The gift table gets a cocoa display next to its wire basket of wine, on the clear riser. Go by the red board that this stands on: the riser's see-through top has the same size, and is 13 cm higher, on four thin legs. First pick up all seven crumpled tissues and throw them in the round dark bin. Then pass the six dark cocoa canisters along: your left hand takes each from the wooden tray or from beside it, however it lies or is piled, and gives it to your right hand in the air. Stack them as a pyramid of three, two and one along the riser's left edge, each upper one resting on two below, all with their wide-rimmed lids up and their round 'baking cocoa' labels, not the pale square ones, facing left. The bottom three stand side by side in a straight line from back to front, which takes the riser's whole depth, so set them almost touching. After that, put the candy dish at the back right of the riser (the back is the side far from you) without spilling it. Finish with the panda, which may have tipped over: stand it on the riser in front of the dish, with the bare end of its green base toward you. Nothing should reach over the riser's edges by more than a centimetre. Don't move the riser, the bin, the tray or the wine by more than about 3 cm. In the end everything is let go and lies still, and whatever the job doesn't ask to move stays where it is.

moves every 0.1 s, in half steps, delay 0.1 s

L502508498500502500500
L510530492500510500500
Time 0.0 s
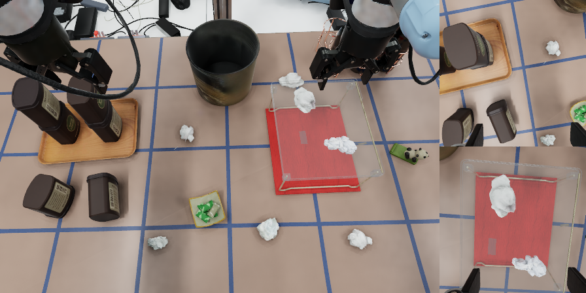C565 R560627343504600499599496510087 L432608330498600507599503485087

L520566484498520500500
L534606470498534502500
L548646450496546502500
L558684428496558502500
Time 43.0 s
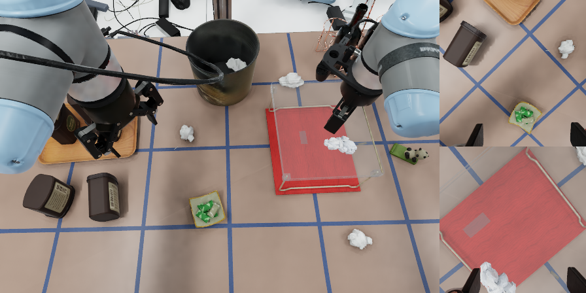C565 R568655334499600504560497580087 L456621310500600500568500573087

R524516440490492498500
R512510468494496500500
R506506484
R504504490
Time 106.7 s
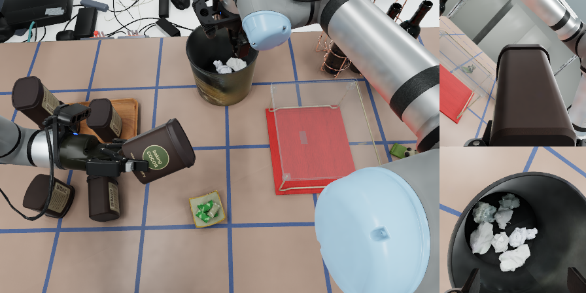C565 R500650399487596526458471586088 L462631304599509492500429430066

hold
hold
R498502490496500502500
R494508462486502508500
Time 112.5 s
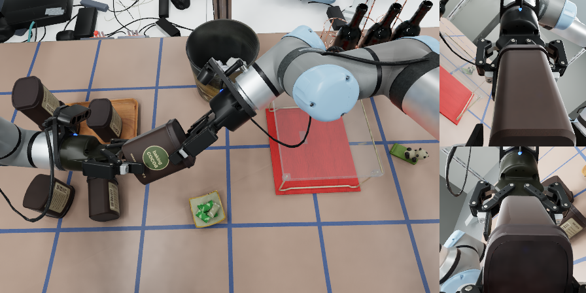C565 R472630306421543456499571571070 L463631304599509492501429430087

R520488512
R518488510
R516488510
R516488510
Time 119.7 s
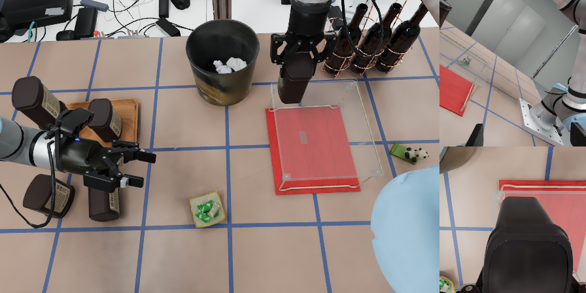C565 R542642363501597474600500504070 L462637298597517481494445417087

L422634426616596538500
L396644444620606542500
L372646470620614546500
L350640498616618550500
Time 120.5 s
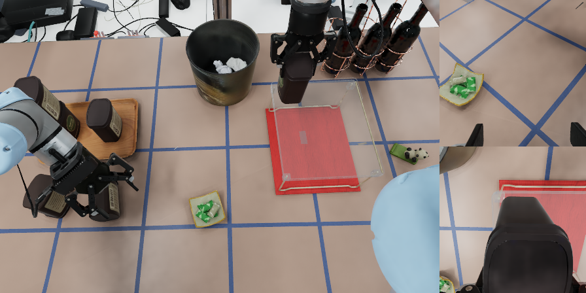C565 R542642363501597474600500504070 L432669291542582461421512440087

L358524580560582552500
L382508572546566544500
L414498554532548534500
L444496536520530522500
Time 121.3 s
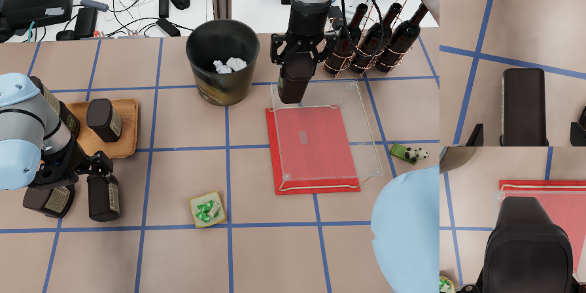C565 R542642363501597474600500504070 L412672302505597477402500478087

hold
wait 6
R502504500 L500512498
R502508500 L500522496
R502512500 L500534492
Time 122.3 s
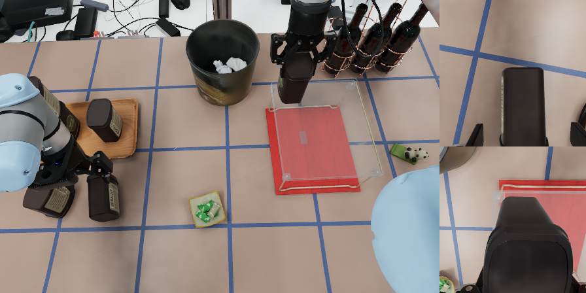C565 R542642363501597474600500504070 L412672302505597478402501479087

R500516500502500500490 L502542490
R500516500 L502548490
R500516500 L502548490
R500516500 L502548488
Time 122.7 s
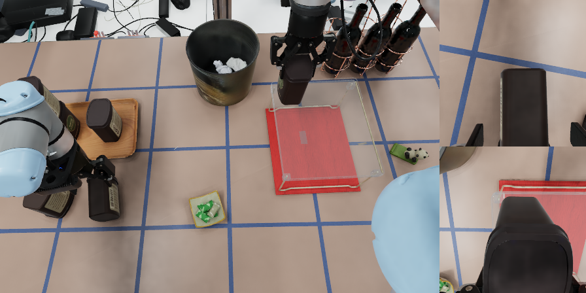C565 R542644363501597475600500504070 L412677301505597478402501479087

R502516500 L502548488
R502516500 L502550488
R502516500 L502550488
R500514500 L502548488
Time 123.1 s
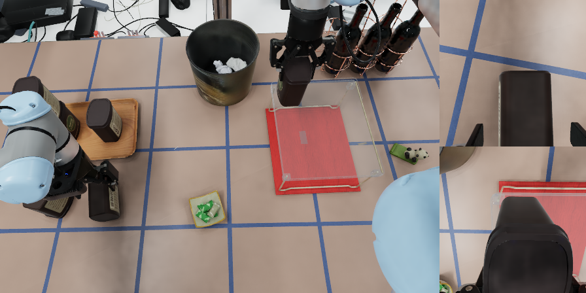C565 R542645363501597475600500504070 L413682300505597478402501479087

R500514500 L502548488
R500514500 L502548488
R500514500 L502540490
R502514500 L500534492
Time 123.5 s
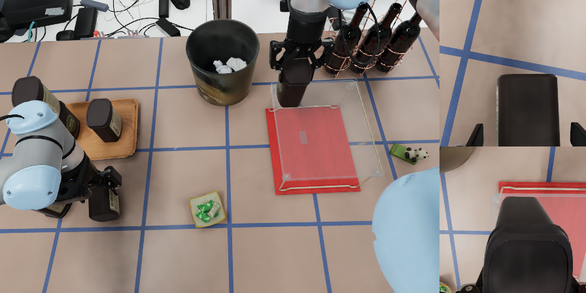C565 R542647363501597475600500504070 L413688299505597478402501479087

R502514500 L500528494
R502512500 L500520496
R500508500 L500514496
R500506500502500500517 L500510498498500502460
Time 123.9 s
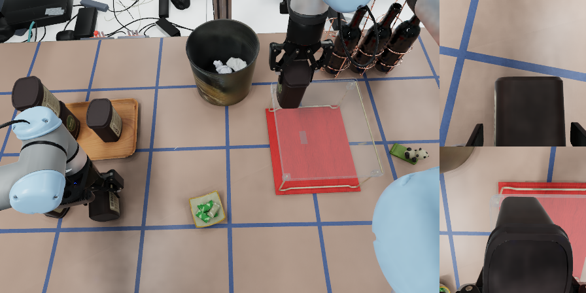C565 R542648363501597475600500504070 L413691298505597478402501479087

R500506500502500500517 L500506498498500502460
R500504500502500500517 L500504498498500502460
R502502500500500500517
R502502500500500500516 L500502500500500500460
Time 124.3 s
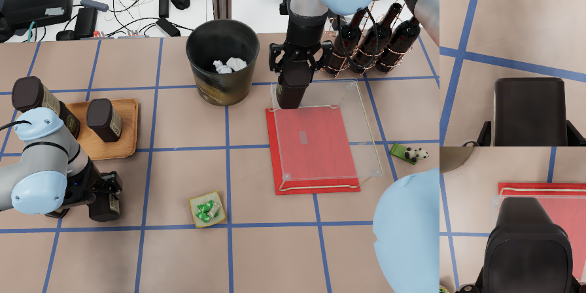C565 R542649363501597476600500504079 L413692298505597478402500478069

L500502500500500500460
R500492502 L500496500500500500460
R500480506 L500488500500500500460
R500468508 L500480500
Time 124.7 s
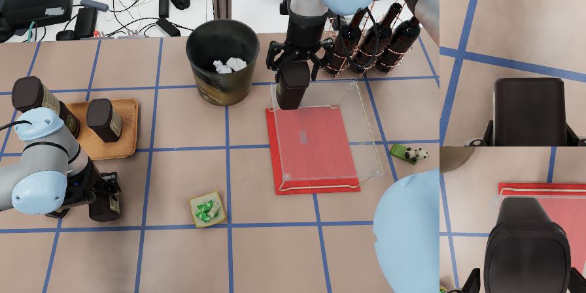C565 R542648363500597476600500504087 L413692298505597478402500478065

R500470510 L500478500
R500468510 L500476502
R500466510 L500476502
R500462510 L500474502
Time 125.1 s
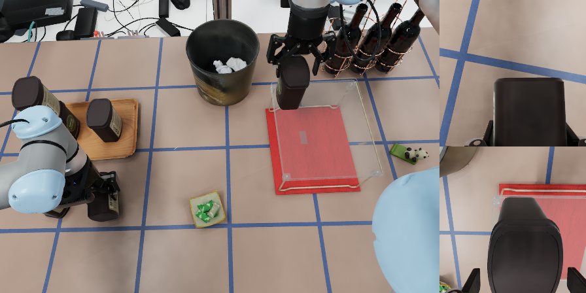C565 R542644364500597476600501504087 L413689298505597478402500478065

R502460512 L500474502
R502458512 L500472500
R502460512 L500474500
R502470510 L500480500
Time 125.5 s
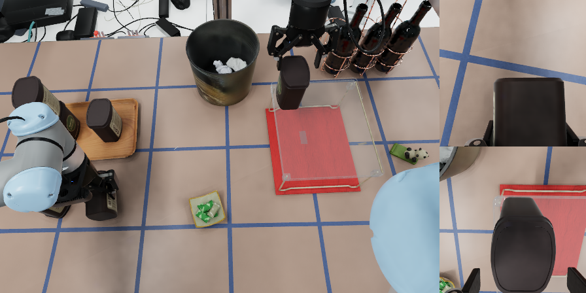C565 R542638365500597476600501504087 L413686297505597478402500478065

R500482506 L500486502
R500492504 L500492502
L500494502
hold
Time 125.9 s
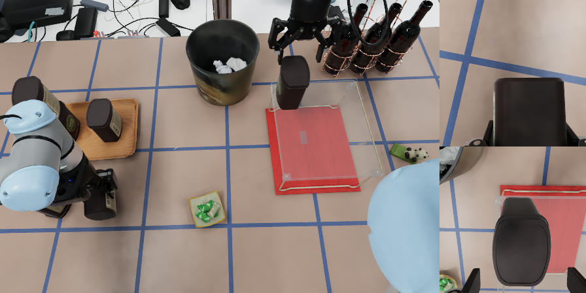C565 R542636366500597476600501504087 L413685297505597478402500478065

hold
hold
hold
hold
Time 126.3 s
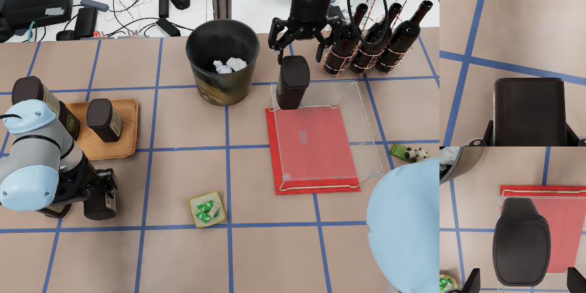C565 R542636366500597476600501504087 L413685298505597478402500478065

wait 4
L518484514508508500490
L570434548534528496490
L648360580568558492490
L638368574564554492490
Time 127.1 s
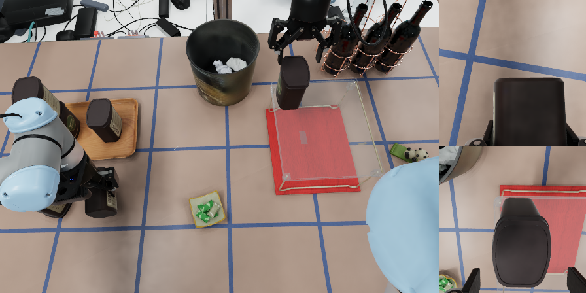C565 R542636366501597476600500504087 L417680301504599485401502485065

L704302572588578488490
L662344546566562490490
L710290524584578488490
L662336508564560490490
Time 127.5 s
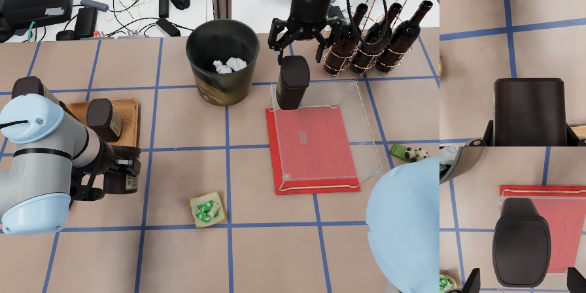C565 R542636366501597476600500504087 L439659310509598516401506515065

L684306486572568488490
L660326472562560490490
L620368474546546492490
L578414478530530494490
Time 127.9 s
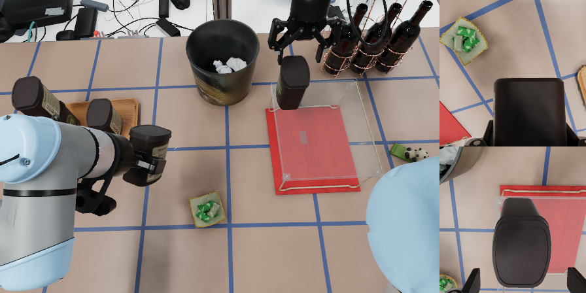C565 R542636366501597476600500504087 L457640309519591537408503539065

L542454486516518498490
L520478492508508498490
L510490496504504500490
L504496498
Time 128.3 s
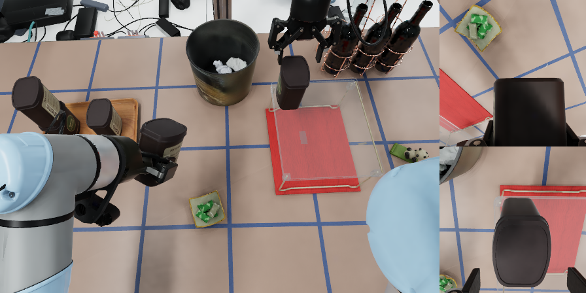C565 R542636366501597476600500504087 L464632307524587543412501548065

hold
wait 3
R482498492498502502500
R434490468490512508500
R364478430480524516500
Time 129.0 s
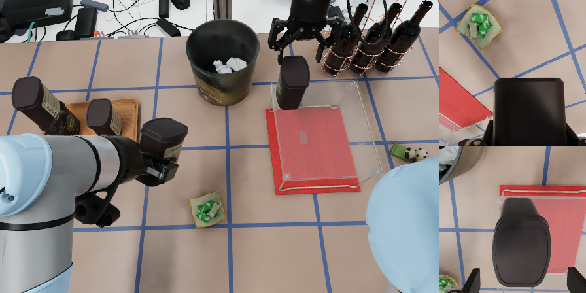C565 R541636365500597475600501503087 L465631307524587544413500548065

R288458384466540522500
R314466398468536518500
R274448364458546518500
R250428336446552516500
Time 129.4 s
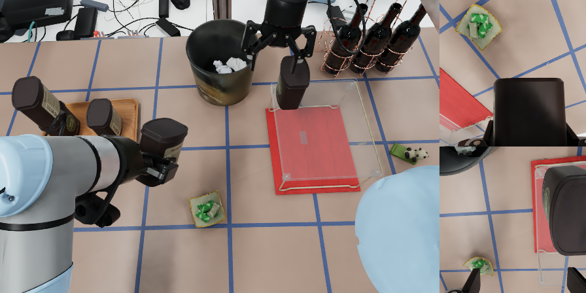C565 R522632355489594466599508490087 L465631307524587544413500549065

R296438364454542512500
R280422344446548510500
R342440384460534506500
R334430372454538502500
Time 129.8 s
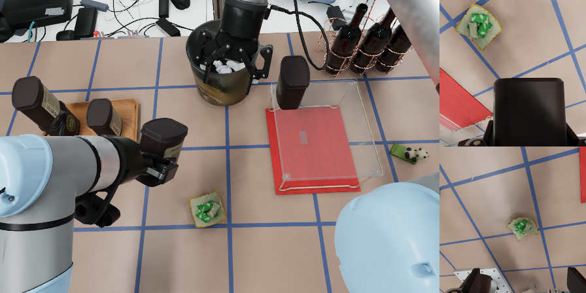C565 R493623336474583450594509467087 L465631307524587544413500549065

R342428374454536500500
R366436388458530498500
R402452418468522498500
R440472450480514498500
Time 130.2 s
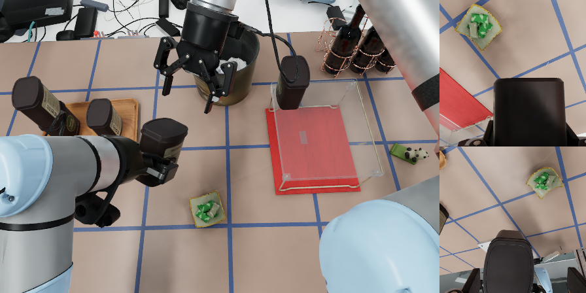C565 R475615322467573441589502454087 L465631307524587544413500549065

R468486474490506498500
R484494488494504500500
R492498494
R496500498
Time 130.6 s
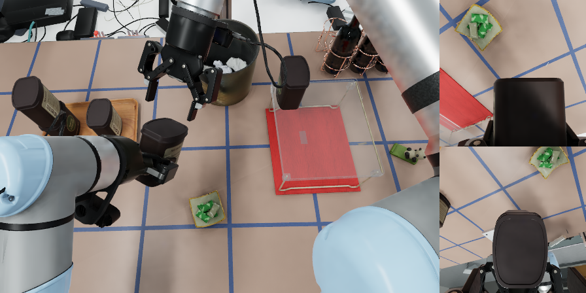C565 R472613319465571439587500451087 L465632307524587544413500549065

hold
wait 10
L504492508
L508482516
L512474522502500500490
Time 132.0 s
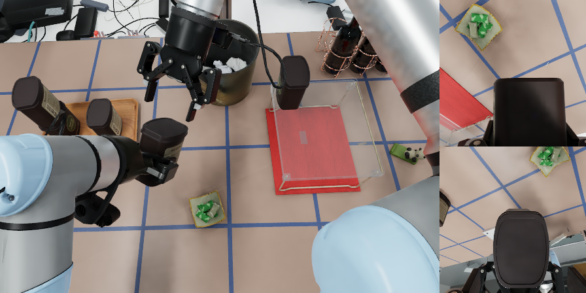C565 R471613318465570438587500451087 L465631307524587544413500548065

L516470526
L516470526
L516468526
L516468528
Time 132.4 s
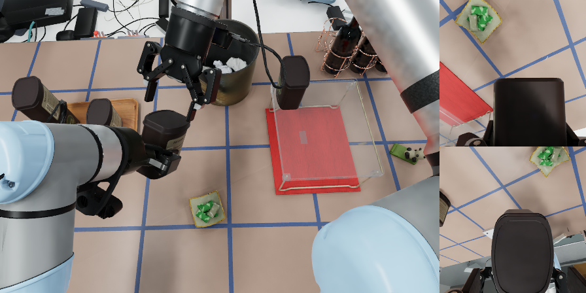C565 R471613318465570438587500451087 L467627310524586544413500548065

L516466528
L514472524
L512474522
L512476522
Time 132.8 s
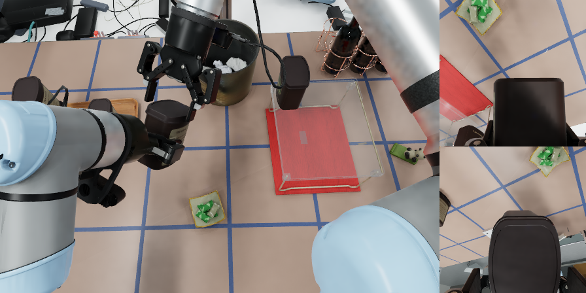C565 R471613318465570438587500451087 L469624314524586544413500548065

L510478518
L508482516
L506488512
L504492508
